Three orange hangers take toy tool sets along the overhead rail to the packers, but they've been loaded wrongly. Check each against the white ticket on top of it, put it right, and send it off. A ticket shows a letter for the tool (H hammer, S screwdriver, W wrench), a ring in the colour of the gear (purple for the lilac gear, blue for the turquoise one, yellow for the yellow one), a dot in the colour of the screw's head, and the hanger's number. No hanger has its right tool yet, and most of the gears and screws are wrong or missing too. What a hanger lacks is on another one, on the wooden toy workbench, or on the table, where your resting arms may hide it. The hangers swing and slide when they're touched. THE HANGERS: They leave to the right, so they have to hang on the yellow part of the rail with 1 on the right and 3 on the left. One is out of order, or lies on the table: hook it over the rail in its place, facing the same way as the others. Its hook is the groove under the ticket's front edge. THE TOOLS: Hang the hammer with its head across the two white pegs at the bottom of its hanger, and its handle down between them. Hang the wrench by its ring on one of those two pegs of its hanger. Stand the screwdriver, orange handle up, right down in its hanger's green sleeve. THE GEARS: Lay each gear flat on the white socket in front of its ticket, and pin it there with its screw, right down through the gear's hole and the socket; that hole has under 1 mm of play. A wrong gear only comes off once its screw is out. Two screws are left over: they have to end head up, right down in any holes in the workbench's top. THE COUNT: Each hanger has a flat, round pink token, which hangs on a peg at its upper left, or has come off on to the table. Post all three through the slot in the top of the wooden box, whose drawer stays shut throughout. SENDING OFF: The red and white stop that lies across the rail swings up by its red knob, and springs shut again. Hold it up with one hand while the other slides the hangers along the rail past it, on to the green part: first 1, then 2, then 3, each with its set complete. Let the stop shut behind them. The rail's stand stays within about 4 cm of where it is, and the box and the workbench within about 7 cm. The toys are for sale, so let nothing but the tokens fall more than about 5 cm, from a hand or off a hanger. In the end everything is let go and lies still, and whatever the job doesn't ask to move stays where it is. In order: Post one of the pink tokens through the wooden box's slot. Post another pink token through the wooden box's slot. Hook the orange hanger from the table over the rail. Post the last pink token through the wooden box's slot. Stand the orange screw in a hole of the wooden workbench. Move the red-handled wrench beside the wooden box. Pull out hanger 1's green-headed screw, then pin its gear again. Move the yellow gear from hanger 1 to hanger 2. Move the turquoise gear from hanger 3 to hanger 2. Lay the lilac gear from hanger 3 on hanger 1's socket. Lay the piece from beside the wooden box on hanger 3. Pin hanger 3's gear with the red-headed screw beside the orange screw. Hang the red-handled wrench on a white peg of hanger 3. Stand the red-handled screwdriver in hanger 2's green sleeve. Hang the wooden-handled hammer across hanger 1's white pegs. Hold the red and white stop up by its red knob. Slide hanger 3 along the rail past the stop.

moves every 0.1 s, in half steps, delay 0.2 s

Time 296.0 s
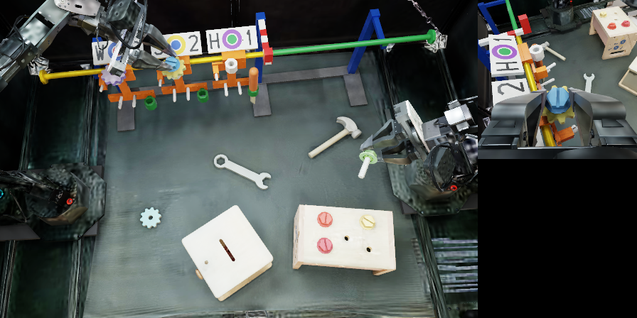C569 R561686326422561488560570461025 L464676374584552484524492597025

R496522494497500492490 L500506502
R496522496499500492490 L500506500
R496522496499500492490 L500506498
R496522494499500492490 L500506502
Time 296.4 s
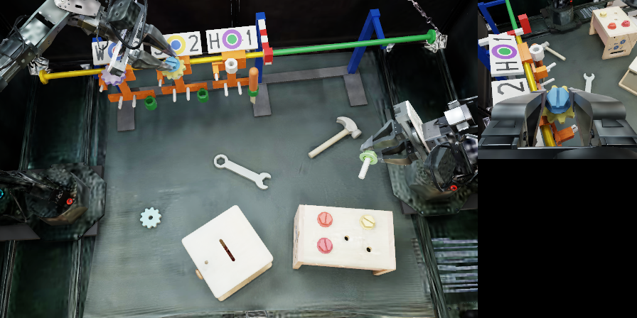C569 R561686326422561488560569461025 L464676374584552484524492597025

R496522494499500492490 L500506498
R496522494497500492490 L500506500
R497522492497500492490 L500504500
R497520492497500492490 L500506500
R496522494497500492490 L500506500
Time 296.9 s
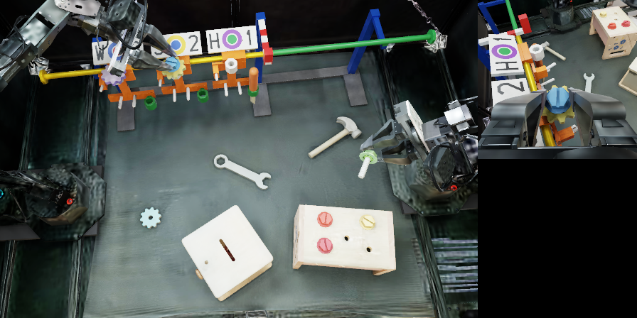C569 R561686327422561488560570460025 L464676374584552484524492597025

R497522492497498492490 L500506498
R496520494499500492490 L500506498
R496520496499500492490 L500506500
R496522494499500492490 L500506500
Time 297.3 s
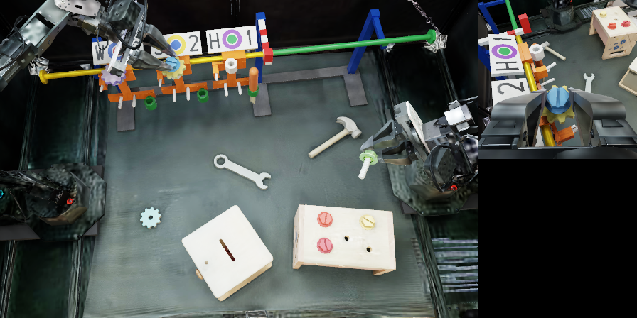C569 R561686327422561488560569460025 L464676374584552484524492597025

R497522492497500492490 L500506500
R496522494497500492490 L500506500
R497522492497498492490 L500504500
R496520494496500494490
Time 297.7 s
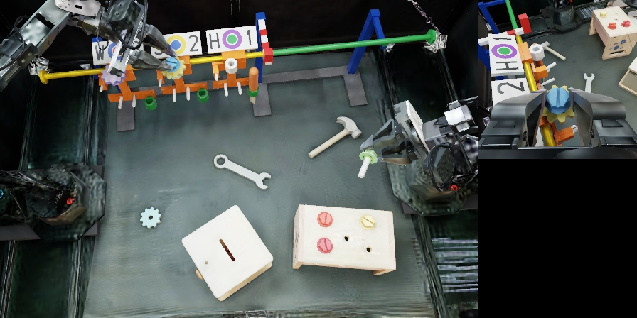C569 R561686327422561488560569460025 L464676374584552484524492597025

R494520494496500494490 L500504500
R496522494499500492490
R496522496499500492490
R496522494497500492490 L498504500
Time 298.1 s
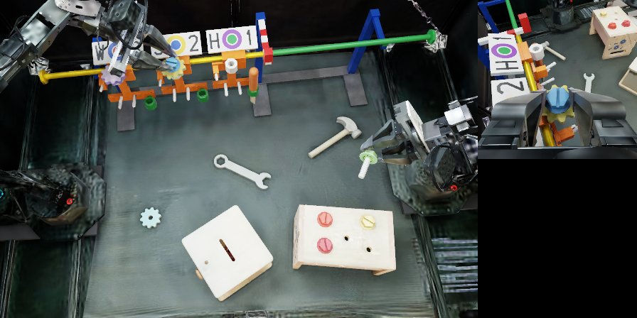C569 R561686327422561488560569460025 L464676374584552484524492597025

R496522494497500492490 L500504500
R496520494499500492490 L500502500500500502514
R496522494499500492490 L500502500500500502513
R496522494499500492490 L500502500498500502510
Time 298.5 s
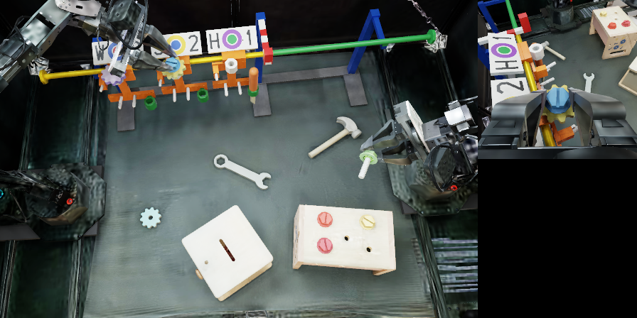C569 R561686327422561488560569460025 L464677374584552484524492597026

R497522492497498492490
R497522492497498492490
R496522494497500492490 L500496498
R496520496496500494490 L500496498
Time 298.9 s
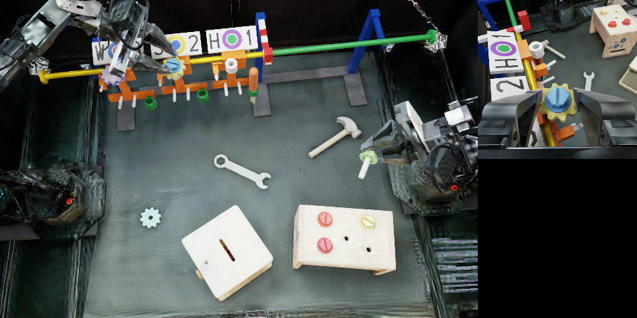C569 R561686326422561488560569461025 L464677374584552484524492597036

R496520494499500492490
R496522496499500492490
R496522494497500492490
R496522494497500492490
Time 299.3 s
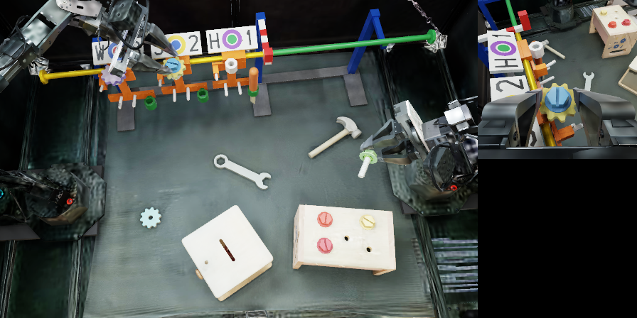C569 R561686327422561488560569460025 L464677374584552483524493597036

R496522494499500492490
R494520494498500494490
R496522494497500492490
R497522492497498492490
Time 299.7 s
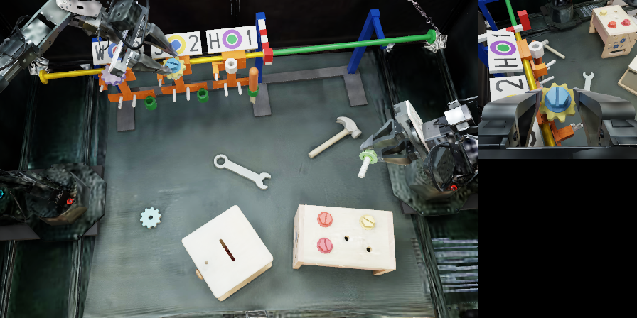C569 R561686327422561489560569460025 L464677374583552483524493597036

R496522494499500492490
R496522496497500492490
R497522492497500492490
R496522494497500492490
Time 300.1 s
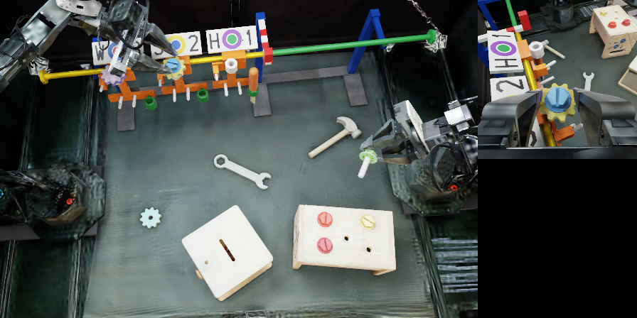C569 R561686326422561488560569461025 L464677374584552484524493597036

R496520494499500492490
R496522494499498492490
R497522492497498492490
R496520494496500494490
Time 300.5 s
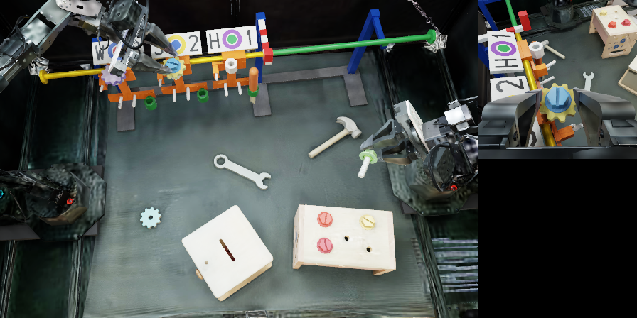C569 R561686327422561488560569461025 L464677374584552483524493597036

R496522494497502492490
R496522494499500492490
R497522492499498492490
R496522494497500492490
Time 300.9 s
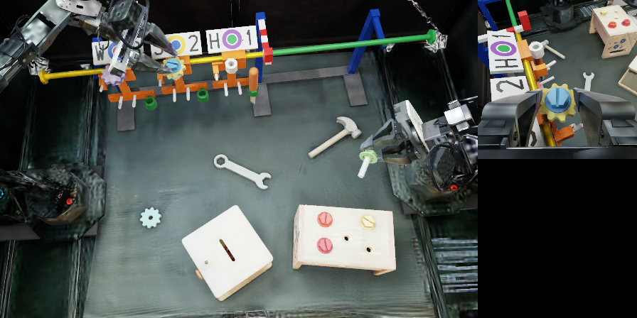C569 R561686327422561488560569460025 L464677374584552483524493597036

R497522492497500492490
R494520494498500494490
R496520494499498492490
R497522492497498492490
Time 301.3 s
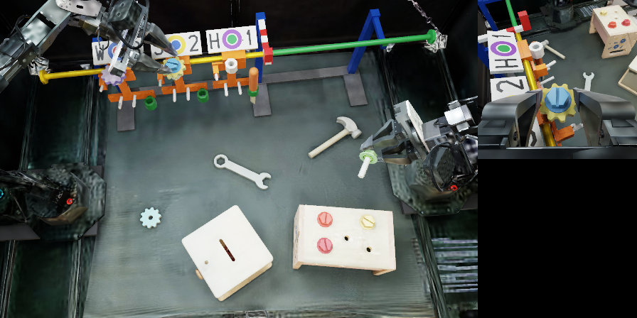C569 R561686327422561489560569460025 L464677374584552483524493597036

R496522494497500492490
R496522496497500492490
R496522496499500492490
R496522496497500492490
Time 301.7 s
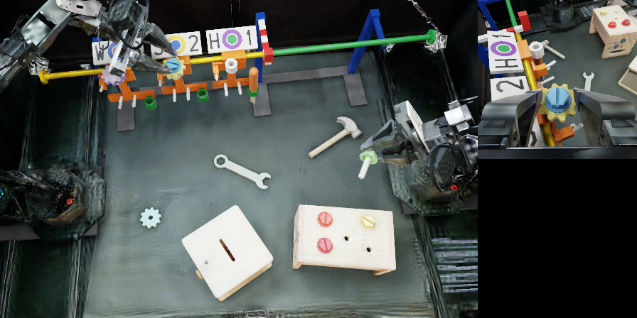C569 R561686326422561487561569461025 L464677374584552483524493597036

R496522494497500492490
R496522494497500492490
R496518494498500494490
R496522494499502492490
